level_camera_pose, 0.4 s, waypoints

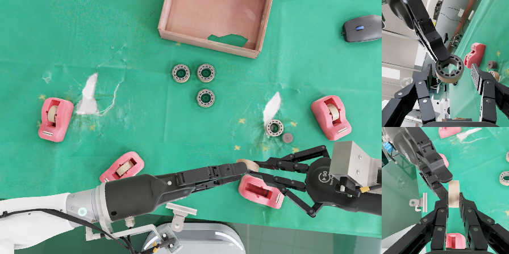R 114 523 -49, -84 54 11, 33 32 89, 15. L 81 536 -55, 97 11 21, -4 95 -32, 55. Camera 709, -1 100 5, 100 1 0
R529631238416554511533532589015 L520634236597511521496595468055

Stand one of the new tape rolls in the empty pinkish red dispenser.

R541646224425562523535509593000 L498633235594517529506577436060
